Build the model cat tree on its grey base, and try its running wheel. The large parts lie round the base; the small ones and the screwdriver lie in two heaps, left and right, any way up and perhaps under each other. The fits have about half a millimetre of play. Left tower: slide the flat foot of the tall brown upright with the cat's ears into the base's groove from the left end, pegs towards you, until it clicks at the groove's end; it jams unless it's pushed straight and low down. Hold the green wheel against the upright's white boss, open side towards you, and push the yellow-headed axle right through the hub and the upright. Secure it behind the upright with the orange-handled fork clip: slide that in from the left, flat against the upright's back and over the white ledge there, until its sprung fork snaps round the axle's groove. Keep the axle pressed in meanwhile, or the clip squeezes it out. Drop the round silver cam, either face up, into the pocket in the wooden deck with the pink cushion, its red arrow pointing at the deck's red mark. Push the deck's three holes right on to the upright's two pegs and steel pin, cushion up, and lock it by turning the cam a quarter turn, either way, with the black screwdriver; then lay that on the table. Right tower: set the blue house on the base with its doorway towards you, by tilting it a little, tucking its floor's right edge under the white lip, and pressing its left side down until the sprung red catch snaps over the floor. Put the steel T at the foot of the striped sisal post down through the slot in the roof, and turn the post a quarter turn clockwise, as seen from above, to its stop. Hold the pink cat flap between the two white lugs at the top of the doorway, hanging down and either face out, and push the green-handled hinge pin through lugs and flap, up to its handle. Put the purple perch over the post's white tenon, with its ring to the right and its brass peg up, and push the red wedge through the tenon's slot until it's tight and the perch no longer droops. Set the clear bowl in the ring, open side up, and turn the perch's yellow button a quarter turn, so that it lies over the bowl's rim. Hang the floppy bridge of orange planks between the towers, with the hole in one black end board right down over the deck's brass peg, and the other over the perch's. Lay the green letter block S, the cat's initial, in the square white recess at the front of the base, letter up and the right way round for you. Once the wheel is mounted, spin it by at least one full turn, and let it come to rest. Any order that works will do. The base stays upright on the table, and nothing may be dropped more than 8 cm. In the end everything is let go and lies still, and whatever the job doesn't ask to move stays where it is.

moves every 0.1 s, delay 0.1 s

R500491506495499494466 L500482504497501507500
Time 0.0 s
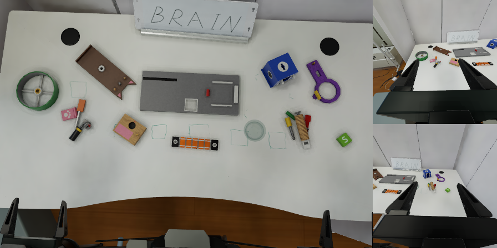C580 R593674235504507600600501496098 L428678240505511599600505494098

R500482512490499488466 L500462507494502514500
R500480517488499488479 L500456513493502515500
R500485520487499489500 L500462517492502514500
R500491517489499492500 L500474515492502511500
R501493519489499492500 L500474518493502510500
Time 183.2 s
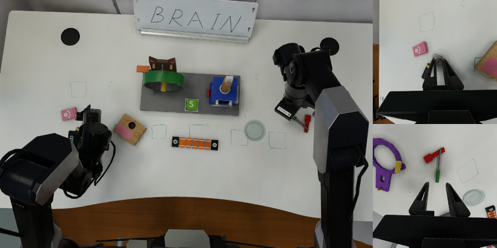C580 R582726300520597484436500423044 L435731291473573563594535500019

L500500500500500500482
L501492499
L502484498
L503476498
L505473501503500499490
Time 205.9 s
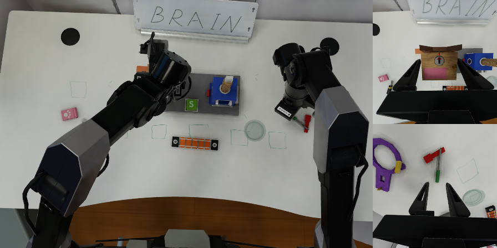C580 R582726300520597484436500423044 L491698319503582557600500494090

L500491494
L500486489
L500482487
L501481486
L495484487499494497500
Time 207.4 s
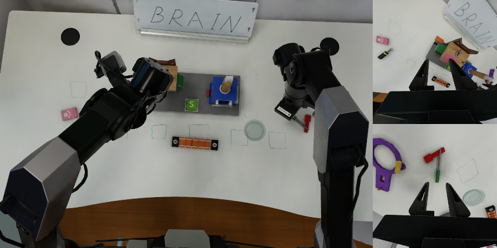C580 R582726300520597484436500423044 L477688307493586551585479549051

L482503491497483493500
L482505491498483493500
L482505490498483493500
L483506490497483493500
L483505491497483493500
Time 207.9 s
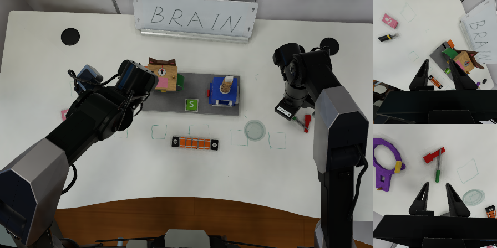C580 R582726300520597484436500423044 L468690303489589544562472573051

L483507491498483493500
L482508490498483493500
L482508490497483493500
L482507491498483493500
L483508491498482493500
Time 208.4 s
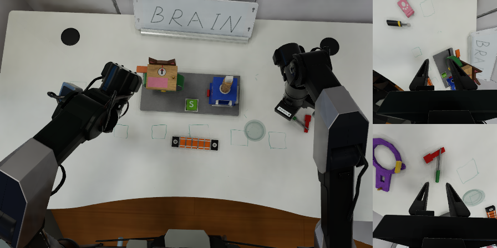C580 R582726300520597484436500423044 L460694299487592536534469589051

L483509491498482493500
L483510491498483493500
L482511491498483492500
L482511491498482492500
L482511491498482493500
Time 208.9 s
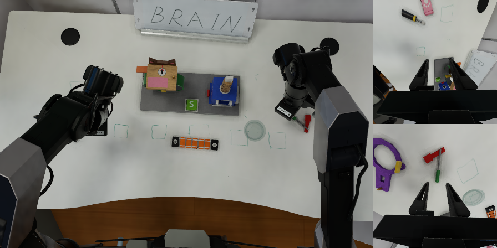C580 R582726300520597484436500423044 L452698295489595529500471596051

L483512491498483493500
L483513491498482493500
L482514491497482493500
L483514491497483492500
L483515491498482492500
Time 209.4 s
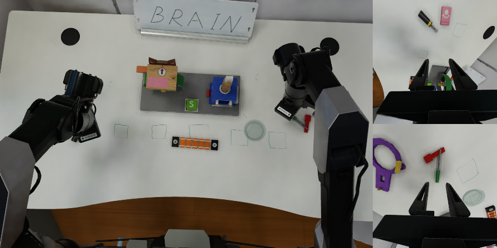C580 R582726300520597484436500423044 L444704292493597522467476592051

L482515490498482493500
L482516490498482493500
L483517490498482493500
L483519490497482493500
L483520490497482493500
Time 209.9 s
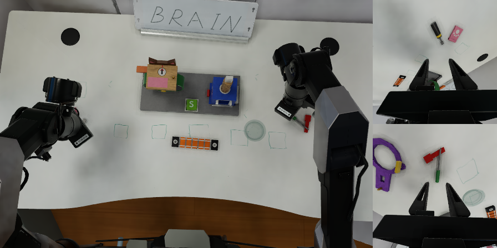C580 R582726300520597484436500423044 L436712288499598518438485577051

L483520491498483493500
L485521490497485493500
L488517492497489495500
L491515493497491497500
L494513495498493497500
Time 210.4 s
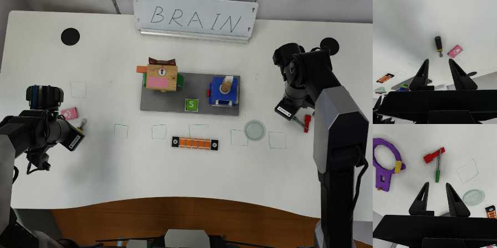C580 R582726300520597484436500423044 L430719285505599516420494560051

L495512495498494497500
L496511496498495498500
L496510496499496498500
L497510496499496498500
L496510496498495498500
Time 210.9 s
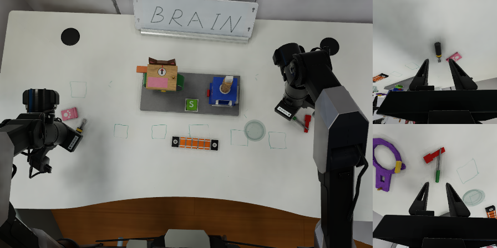C580 R582726300520597484436500423044 L427723284507599516415497553051

L497508496498496498500
L498506497499498498500
L500504498
L500502499
L500502498
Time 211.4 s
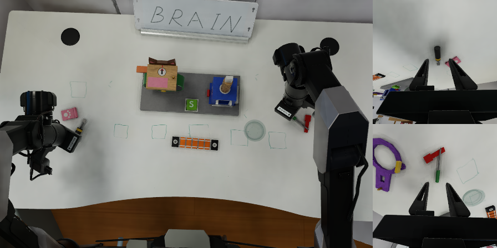C580 R582726300520597484436500423044 L426725283508599515413499549051

L500502498
L501502499
hold
hold
hold
hold
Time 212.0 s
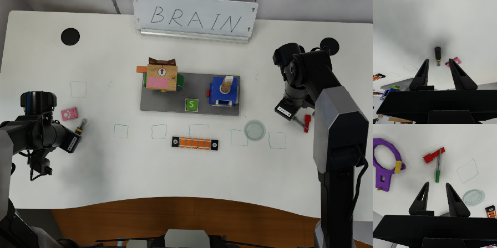C580 R582726300520597484436500423044 L426726283508599514413500549051

hold
L501510501500495500487
L503521502500491500487
L502518499498495501492
L502516497
L501514500
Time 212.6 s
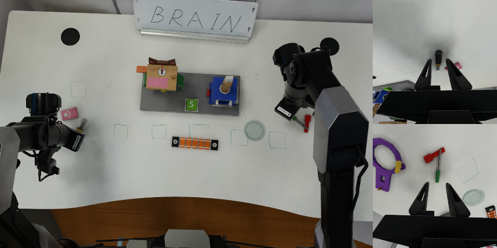C580 R582726300520597484436500423044 L427731284507599515409500542038

L500510499
L500506497
L500502498
hold
L500500500500499500462
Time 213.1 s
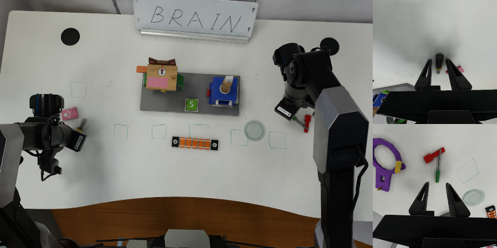C580 R582726300520597484436500423044 L427734284507599515409501542038

L500500500500499500462
L500500500500500500477
L500500500500500500486
L500500500500500500486
L500500500500500500486
L500492500
L500485500
